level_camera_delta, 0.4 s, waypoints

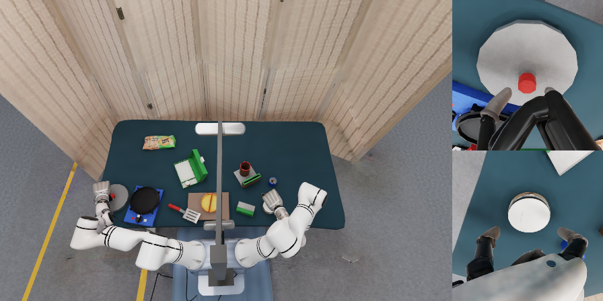R 262 1334 426, 25 96 15, -54 1 84, 87, tips 13 76 141, 6 153 151, -8 78 94, -25 81 77, -43 76 77. L -615 1332 475, 27 96 11, -38 0 92, 45, tips 22 90 124, 45 128 144, 34 76 79, 51 74 70, 61 80 51. Camera 1396, 1 87 49, 100 -1 0

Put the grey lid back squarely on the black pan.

R500500500500500500505t500501500i500499500 L501524500501500500488t499502498i500494499
